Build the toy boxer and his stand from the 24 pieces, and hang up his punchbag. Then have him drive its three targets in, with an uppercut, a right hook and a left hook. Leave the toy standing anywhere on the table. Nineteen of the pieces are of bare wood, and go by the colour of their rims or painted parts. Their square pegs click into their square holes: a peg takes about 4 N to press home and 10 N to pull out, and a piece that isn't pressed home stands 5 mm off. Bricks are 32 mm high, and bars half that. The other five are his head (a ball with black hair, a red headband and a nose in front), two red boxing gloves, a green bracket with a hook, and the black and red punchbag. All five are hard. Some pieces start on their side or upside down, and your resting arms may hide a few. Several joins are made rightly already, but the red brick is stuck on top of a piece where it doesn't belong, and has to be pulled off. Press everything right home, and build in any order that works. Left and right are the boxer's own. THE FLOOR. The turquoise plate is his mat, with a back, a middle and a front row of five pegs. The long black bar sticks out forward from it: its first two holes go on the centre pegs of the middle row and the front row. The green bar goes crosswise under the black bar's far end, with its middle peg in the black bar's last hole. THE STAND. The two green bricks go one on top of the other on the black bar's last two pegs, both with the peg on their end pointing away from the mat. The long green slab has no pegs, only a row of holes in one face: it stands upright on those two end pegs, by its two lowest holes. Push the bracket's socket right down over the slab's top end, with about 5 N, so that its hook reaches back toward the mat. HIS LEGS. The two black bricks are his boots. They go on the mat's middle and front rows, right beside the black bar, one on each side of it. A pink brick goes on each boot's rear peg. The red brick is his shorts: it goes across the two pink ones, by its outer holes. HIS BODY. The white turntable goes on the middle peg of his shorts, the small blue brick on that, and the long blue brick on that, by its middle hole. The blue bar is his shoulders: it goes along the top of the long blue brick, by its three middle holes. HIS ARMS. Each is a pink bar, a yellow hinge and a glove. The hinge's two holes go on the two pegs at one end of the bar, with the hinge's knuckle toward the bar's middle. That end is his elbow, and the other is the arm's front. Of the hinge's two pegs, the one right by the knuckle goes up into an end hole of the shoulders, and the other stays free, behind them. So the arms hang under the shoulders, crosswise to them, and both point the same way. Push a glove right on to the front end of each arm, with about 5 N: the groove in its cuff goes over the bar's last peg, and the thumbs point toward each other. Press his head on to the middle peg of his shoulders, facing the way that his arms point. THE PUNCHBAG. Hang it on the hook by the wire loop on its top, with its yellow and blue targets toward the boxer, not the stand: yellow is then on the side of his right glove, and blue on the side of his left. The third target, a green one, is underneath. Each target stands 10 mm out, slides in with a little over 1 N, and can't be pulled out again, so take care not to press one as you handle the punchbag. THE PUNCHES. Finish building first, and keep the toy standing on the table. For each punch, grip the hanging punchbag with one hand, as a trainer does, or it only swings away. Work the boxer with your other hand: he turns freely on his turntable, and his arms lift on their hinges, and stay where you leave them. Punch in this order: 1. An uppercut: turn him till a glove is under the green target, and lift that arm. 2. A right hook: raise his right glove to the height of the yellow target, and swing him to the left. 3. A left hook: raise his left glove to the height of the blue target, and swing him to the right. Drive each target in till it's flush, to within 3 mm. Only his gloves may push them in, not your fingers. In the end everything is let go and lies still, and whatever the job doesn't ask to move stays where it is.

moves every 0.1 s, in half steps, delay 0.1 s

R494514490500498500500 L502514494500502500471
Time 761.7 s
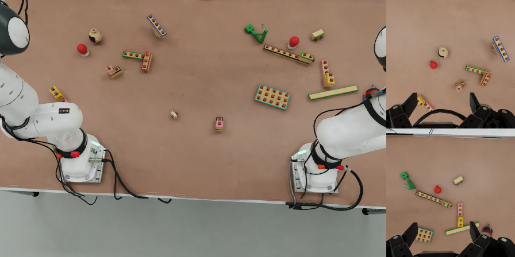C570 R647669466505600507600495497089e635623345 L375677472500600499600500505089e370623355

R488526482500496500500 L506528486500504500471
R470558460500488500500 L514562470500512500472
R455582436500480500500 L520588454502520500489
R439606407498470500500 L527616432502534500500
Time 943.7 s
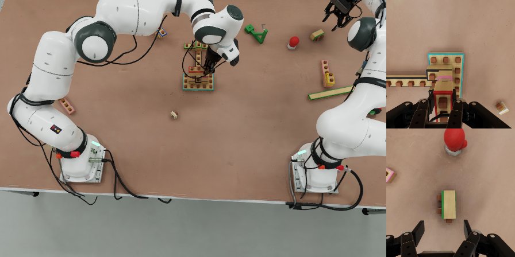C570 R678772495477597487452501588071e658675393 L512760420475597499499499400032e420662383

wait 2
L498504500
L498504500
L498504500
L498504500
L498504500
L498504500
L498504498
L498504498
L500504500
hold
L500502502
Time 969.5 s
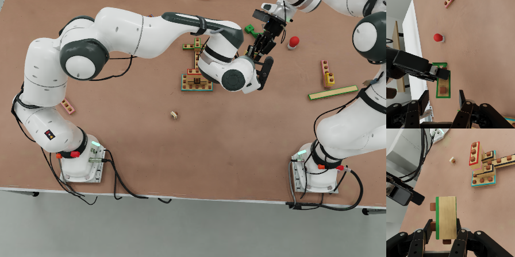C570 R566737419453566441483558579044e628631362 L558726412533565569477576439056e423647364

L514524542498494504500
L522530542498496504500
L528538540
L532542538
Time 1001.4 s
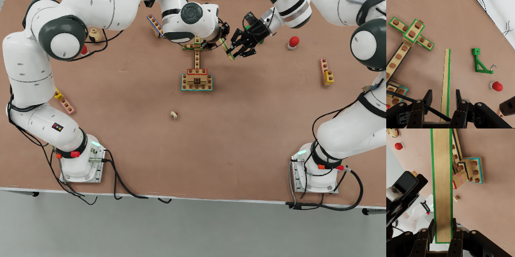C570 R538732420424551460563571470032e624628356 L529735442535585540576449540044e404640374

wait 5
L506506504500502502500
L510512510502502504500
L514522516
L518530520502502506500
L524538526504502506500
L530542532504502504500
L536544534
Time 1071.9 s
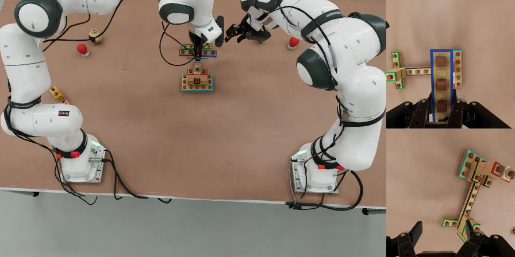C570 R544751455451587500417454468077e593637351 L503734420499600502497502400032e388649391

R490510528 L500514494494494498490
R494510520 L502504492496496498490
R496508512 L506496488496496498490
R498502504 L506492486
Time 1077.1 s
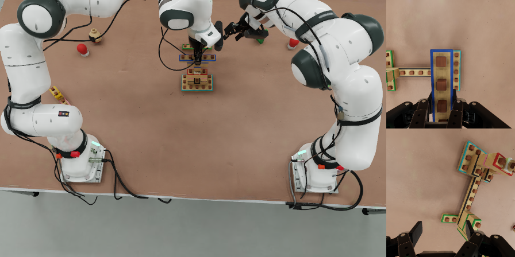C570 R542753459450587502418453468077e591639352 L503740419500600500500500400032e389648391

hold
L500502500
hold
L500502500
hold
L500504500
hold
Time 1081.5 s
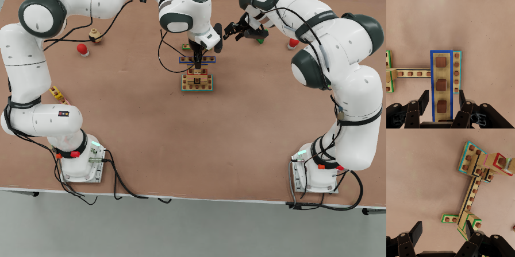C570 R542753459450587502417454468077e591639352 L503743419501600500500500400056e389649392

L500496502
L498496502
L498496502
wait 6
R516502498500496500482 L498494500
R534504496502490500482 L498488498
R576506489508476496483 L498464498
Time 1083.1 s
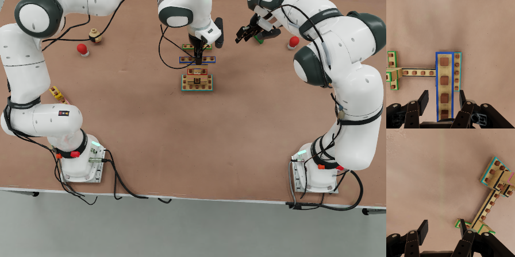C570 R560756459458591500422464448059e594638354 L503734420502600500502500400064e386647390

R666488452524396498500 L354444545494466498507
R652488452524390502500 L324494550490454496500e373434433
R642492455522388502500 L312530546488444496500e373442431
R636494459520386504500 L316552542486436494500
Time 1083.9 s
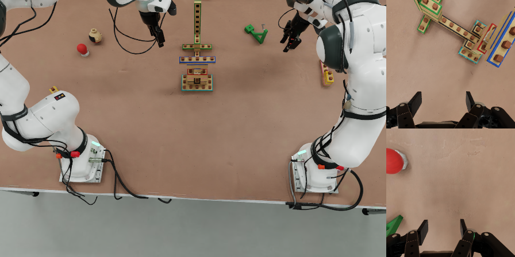C570 R611759451477596483512485402059e609634359 L456730437508599491552489416078e354636377

R626496471506384516500 L344544540478414494500e439486443
R632496475504384518500 L350542544476412496500e456488452
R640498479500384518500 L352542549474410498500
R650504478498386520500 L351542554472410500500
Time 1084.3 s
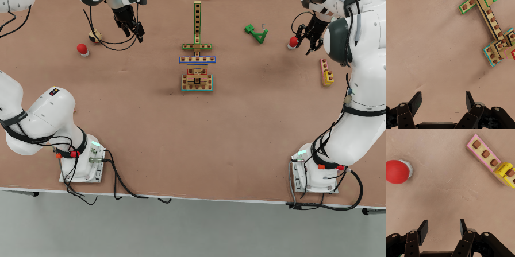C570 R631760446485596476560489421059e614634362 L433735444514598485579479443078e342636371

R658512476494390520500 L349542558470410502500
R656530474492402518500 L347538558470412504500
R650546472490414516500 L343532556468412506500
R608558473490436514500 L343528554466416508500
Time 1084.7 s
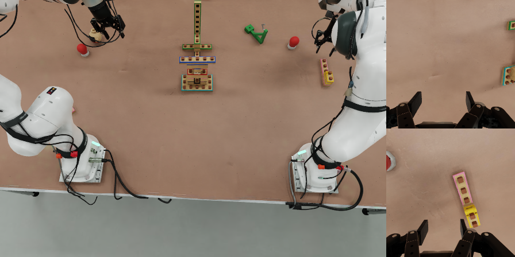C570 R656760442494595469593494464059e621635366 L409743452522595478596474487078e336637369

R570564479492452512500 L343524556464420508500e494518522
R532558490496470508500 L345524558464426508500e490528536
R508548496498480506500 L351526562466430506500
R496534500500488504500 L357530563468436506500
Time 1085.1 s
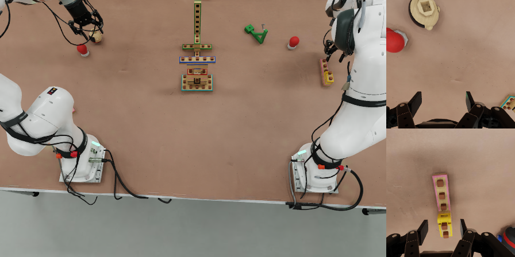C570 R671768436498593464599498490059e624639373 L378749460528592472592483536078e333641371

R494524500500490504500 L363536565468440504500
R496516500500492506500 L373554563470448500500
R496510500502494506500 L377572561472454498500
R498508500502494506500 L414584545478466496500
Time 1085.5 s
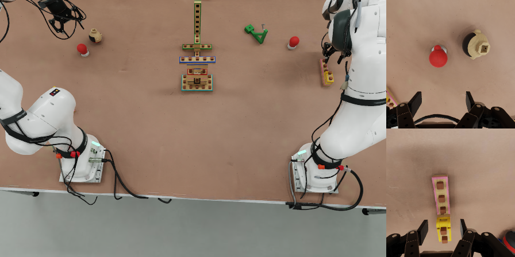C570 R671771436500593464600497492059e623641374 L354752467531590469578495563078e329648376

R496508500502494506500 L448590529484476496500
R496508498500494506500 L484576514490488498500e490556540
R496508498500496506500 L502558504492494502500e500532528
R498506498 L506538504
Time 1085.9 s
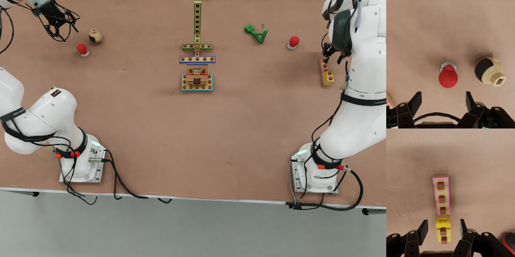C570 R671771436500593464600498494059e623641374 L345763470538586466569498573078e325658382

R498504500 L506526508
L502520510
R496500502 L498520508
R496500502 L494520508
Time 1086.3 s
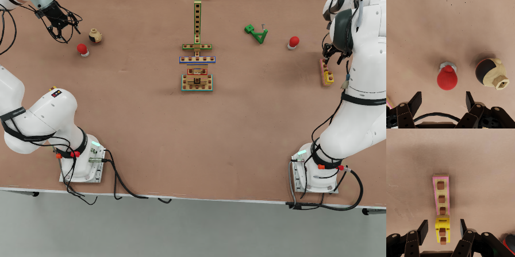C570 R671772436499593463600500495059e624641375 L346765470537586465569500573078e325659384

R496500502 L494520508
R496500502 L494518508
R496500502 L496518508
L498516506
L498512506
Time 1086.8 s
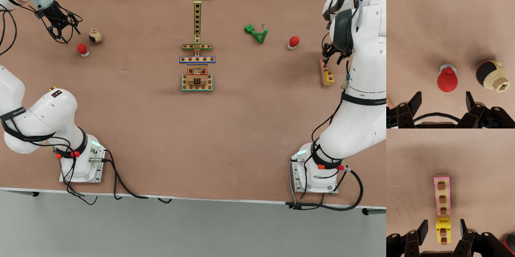C570 R671772436498593464600500495059e624641375 L346766470537586465568500573078e325659384

L500508504
L498506504
L498504502
hold
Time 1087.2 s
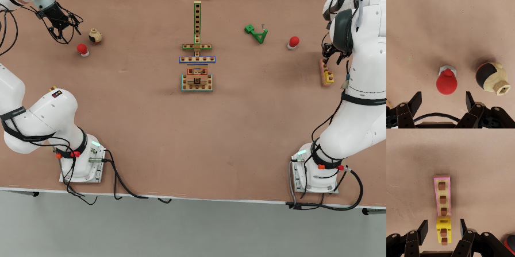C570 R671772436498593464600500494059e624641375 L346767471536587465568501573078e326659385

hold
hold
hold
hold
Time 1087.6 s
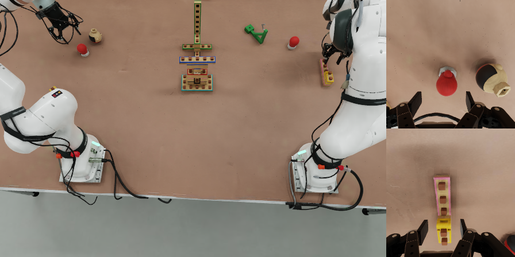C570 R671772436498593464600500494059e624641375 L346767471536587465568501573078e326659385

hold
Le524484506
Le548470514
L502496500e574458521
L504486500e592450525
L502478500e602448523
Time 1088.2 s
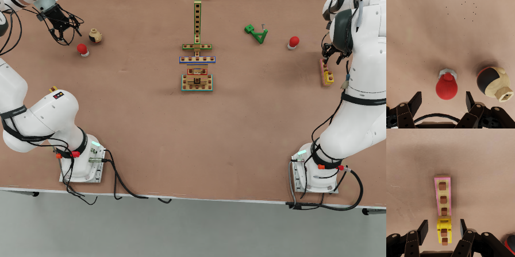C570 R671772436498593464600500495059e624641375 L346770471537586464568502574078e331658388

L500478500e602456521
L498488496
L498502490
L502512486
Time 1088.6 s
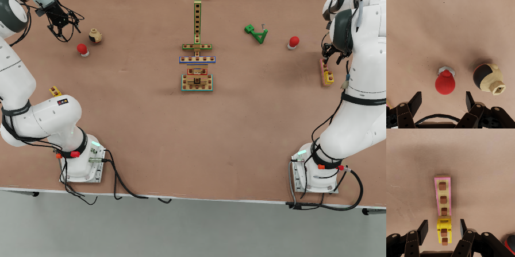C570 R671772436498593464600500495059e624641375 L346766473534588466569501573078e344652391

L500516488498498494500
L498512494
L500506502
L502502508
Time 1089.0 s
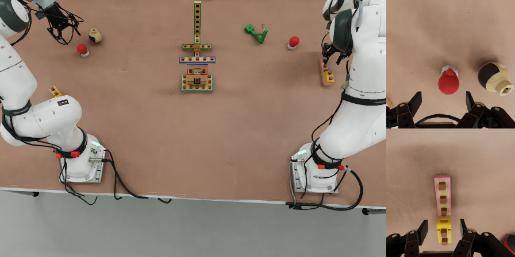C570 R671772436498593464600500495059e624641375 L345767470536586465568501573078e345651391

L504500510
L504500510
L502500508
L502500508
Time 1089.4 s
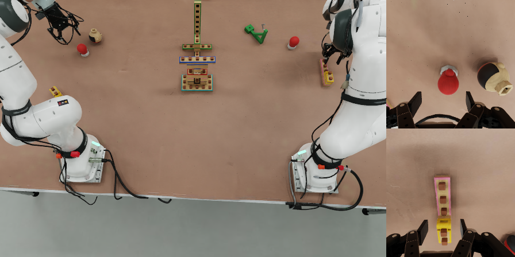C570 R671772436498593464600500495059e624641375 L346767470536586465568501573078e345651391

L500500506
L498500506
L498500504
L496500504
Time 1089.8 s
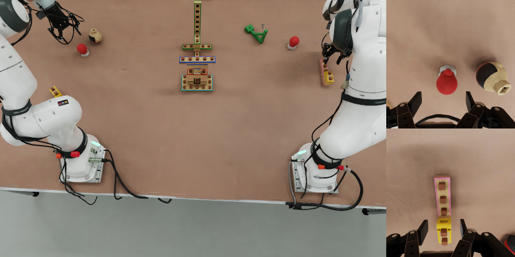C570 R671772436498593464600500495059e624641375 L346767470536587465569501573078e346651391

hold
hold
hold
hold
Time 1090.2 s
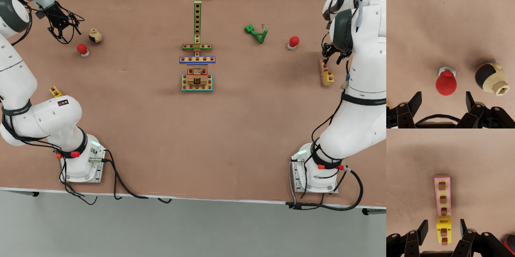C570 R671772436498593464600500495059e624641375 L346767471536587466568500573078e345652391

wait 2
L500498496
L500498496
L500498496
L500498496
L502496500500506500500
L502492502500514500500
L504488506502530500500
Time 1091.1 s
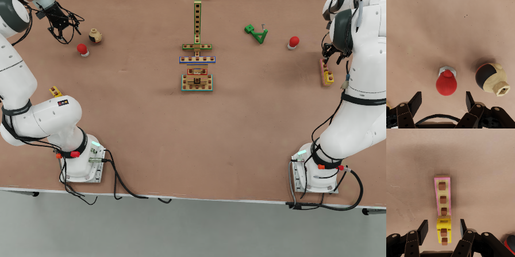C570 R671772436498593464600500495059e624641375 L346767471536586465569500573078e346652391

L504488510502546502500
L502494512500552504500
L504502512500550502500
L502512508500536502500
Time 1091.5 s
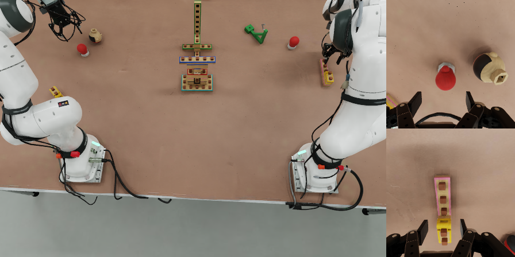C570 R671772436498593464600500495059e624641375 L348764471530586459581500559078e348653393

L498520502500522502500
L492520498500512502500
L488516496500508502500
L486510498502508502500
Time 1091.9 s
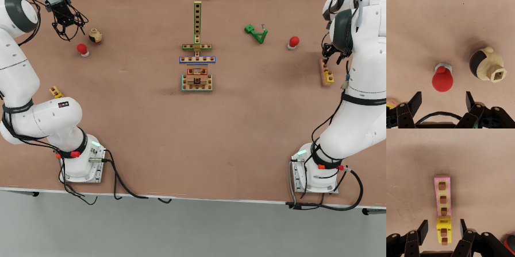C570 R671772436498593464600500495059e624641375 L350766472526586456586500551078e349656395

L486506500502508502500
L486504500502506502500
L486504502502506504500
L486504502502506504500
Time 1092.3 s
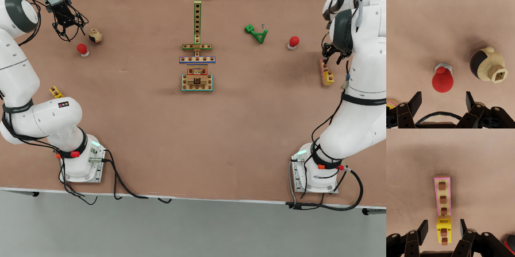C570 R671772436498593464600500495059e624641375 L350767471526586456587500550078e349656395

L490502502
L496502504
L498502504
L500504504
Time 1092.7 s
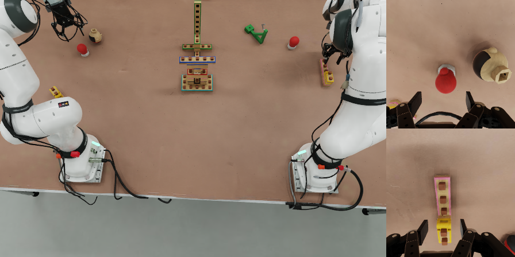C570 R671772436498593464600500495059e624641375 L348767471524586455588501548078e349656395

L500504502
hold
hold
hold
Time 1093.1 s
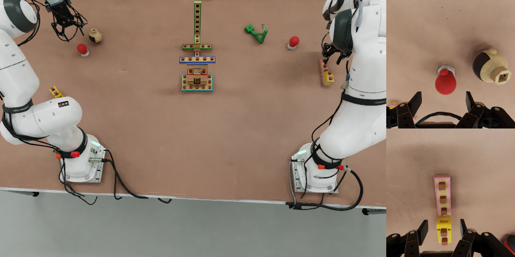C570 R671772436498593464600500495059e624641375 L348767472524587456588500548078e348656395

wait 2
R498510502 L500508496498496498500
R494522506 L502516492496490496500
R494540502498500500500 L506532484496488496500
R494554498 L512546478496486494500
R496564492 L522552472496488496500
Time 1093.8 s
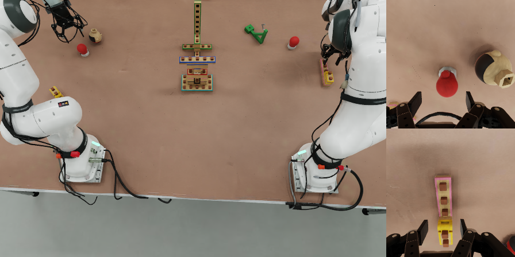C570 R670774436497593463600500494059e623642376 L347770471525586455587500549078e347657396

R500566488 L530554468496490496500
R502558486 L534544468498492498500
R504548486 L532534470500492498500
R504534492502498502492 L528520476500492498492
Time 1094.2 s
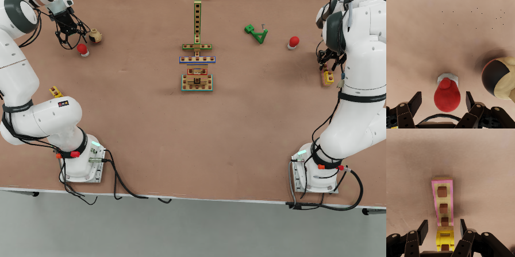C570 R669782434499593462600499494059e622646379 L348778468526585455587500549078e346659397

R502524496502498504492 L522510478498492498492
R500514500502498504492 L518500482498492498493
R498508504 L516496486498492500500
R498506504 L514494488500492500500
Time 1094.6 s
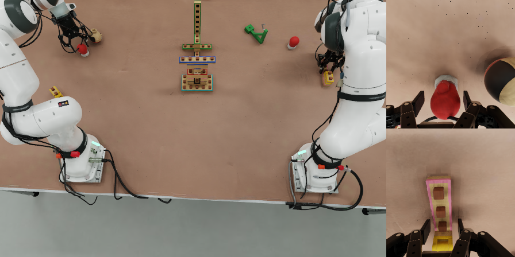C570 R670786432499592462600498494051e622647380 L350781466526585455587500549070e347659397

R498504506 L514494488500492500500
R498504506 L514494488498492500500
R498504506 L514492486498492498500
R498504504 L514490488498492498500
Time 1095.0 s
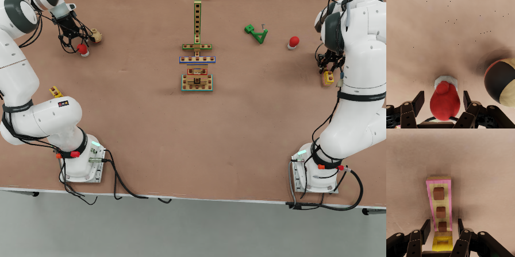C570 R670786432499592462600498494051e622647380 L350782466526586455587500550070e347659397

L512490492500494498500
R498498502502500502460 L506490494500496500460
R498496502502500500460 L502494496500498500460
R498496502502500500460 L498498498500498500460
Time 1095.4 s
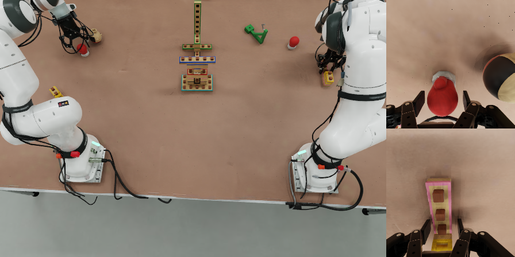C570 R670787432498593462600500495051e623647380 L352781465527585455585500552068e347657396

R496496500500500500465 L498502500500500500460
R496496500500500500468 L496504502500500500460
R496496500500500500468 L498504502500500500460
R498496500500500500468 L500504504500502500460
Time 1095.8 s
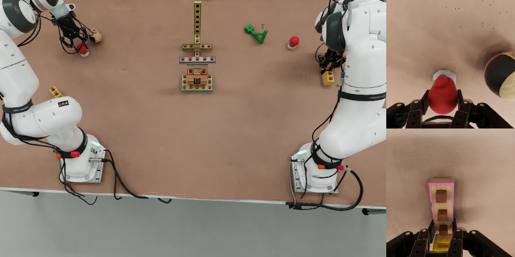C570 R670787433498593463600500495032e623647380 L352780464528585455585500553050e347656395

R498496500 L502504504
R498496500 L502502504
R498496500 L500502504
R500496500 L500502504
L498502502
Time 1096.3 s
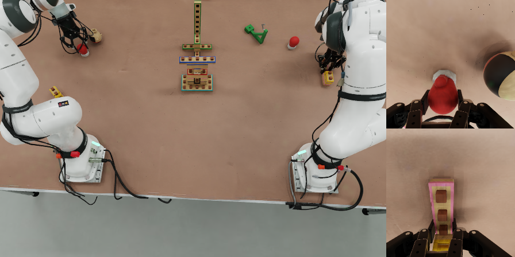C570 R670787433498593463600500495032e623647380 L352780465528585455585500553050e347657395

L496502502
L496502502
L498502504
L498502504
L498502504
L498502504
L498502504
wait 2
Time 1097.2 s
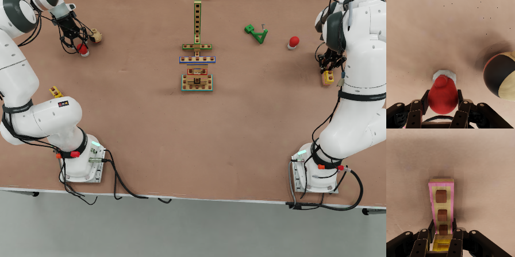C570 R670787433498593463600500495032e623647380 L352780465527585455585500552050e347657395

hold
hold
hold
hold
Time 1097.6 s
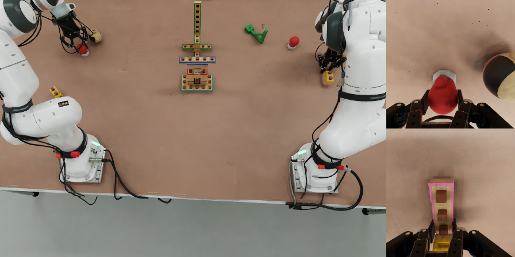C570 R670787433498593463600500495032e623647380 L352780465528585455585500552050e347657396

hold
R502494498 L500496498
R500488498 L500490498
R500464500 L500468498
R498442502 L502444498
R468406524506494502490 L530404496498490500490
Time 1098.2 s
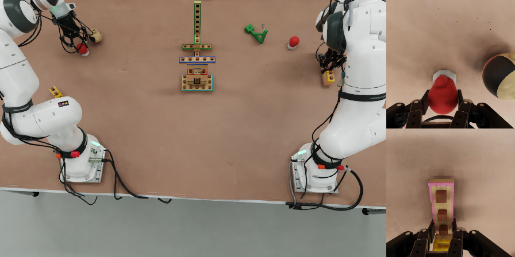C570 R670786432498593462600500494032e623647380 L352780465528585455585500552050e347657396

R440382545510490504490 L560368491498482500490
R401378567514486506490 L604352487496470500490
R373384579516484506490 L634350479494460502490
R353400565518480506490 L656364468490454502490
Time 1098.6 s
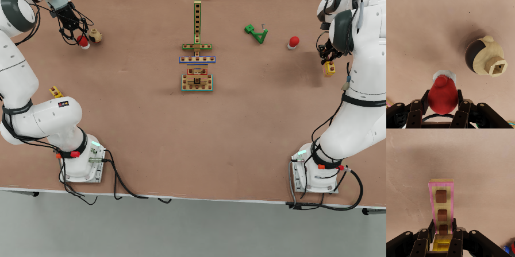C570 R662770439498594466600502499032e622639372 L359765468532584457581499558050e350651392

R340416546520476506490 L664380458486448502490
R332426524522474506490 L664394452482442500490
R328432506524472506490 L662400452478438500490
R328434494528470506490 L658404454476436498490
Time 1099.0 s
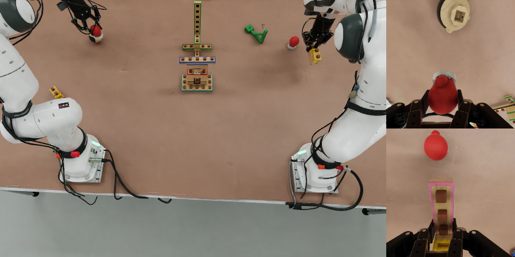C570 R638757446499597475599504511032e620631361 L384748468543582461565503576050e357642386

R328432484530468508490 L656406460474434498490
R330428474530468508490 L656408462472432498490
R332426468532466508490 L656410464468430498490
R334424460532466506490 L654410464464430496490
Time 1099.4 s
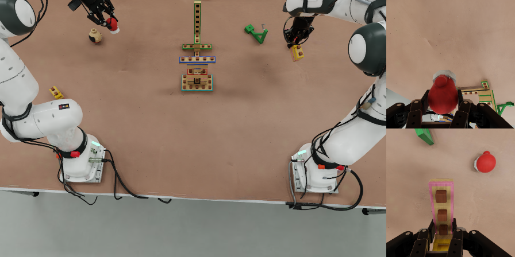C570 R612747444500599487596503528032e623625348 L409734466557575465540512591050e363636379

R336422454534464506490 L654412464462430496490
R339420446534464504490 L652412464458432494490
R343418440534464504490 L650414464456434494490
R341418450534464502490 L650416464454438494490
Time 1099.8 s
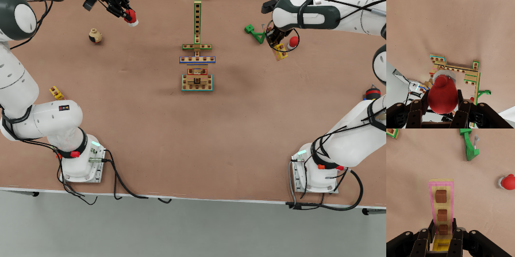C570 R587736437501600502589498545032e629620336 L434720464571565471511530595050e368631373

R340418466532466502490 L648418466452440492490
R334418484530468500490 L648418468450444493490
R330422500528472498490 L646420471450446491490
R330424512524476496490 L646422471452452490490
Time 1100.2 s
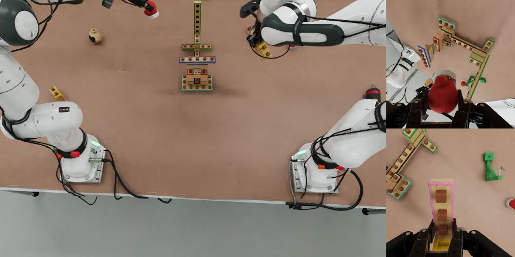C570 R567726430499599515581491558032e633619329 L456708462580555477492549587050e372629369

R330426518520478496490 L646422471452454490490
R356444523514484494490 L646428469454460492490
R380460527510490494490 L650430468456464492490
R410480529508494494490 L648444464462470494490
